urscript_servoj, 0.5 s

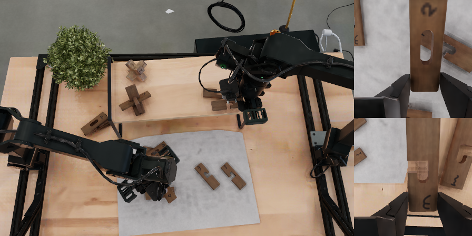R joints -22 97 91 -79 -4 -29, 117 -162 187, -2 9 -100, 99 12 -1, 28. L joints -10 104 70 -37 -2 45, -69 70 68, -3 -32 -95, -57 78 -25, 28. Camera -201 26 926, 35 -2 -94, -2 -100 1
servoj([-0.3854, 1.6899, 1.5920, -1.3732, -0.0621, -0.5117]) # right
rq_move(166) # right
servoj([-0.1667, 1.8091, 1.2142, -0.6448, -0.0348, 0.7938]) # left
rq_move(166) # left

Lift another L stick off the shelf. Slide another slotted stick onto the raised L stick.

servoj([-0.3130, 1.6643, 1.5613, -1.3529, -0.0672, -0.5113]) # right
rq_move(255) # right
servoj([-0.1571, 1.7278, 1.1147, -0.4771, -0.0472, 0.8924]) # left
rq_move(255) # left
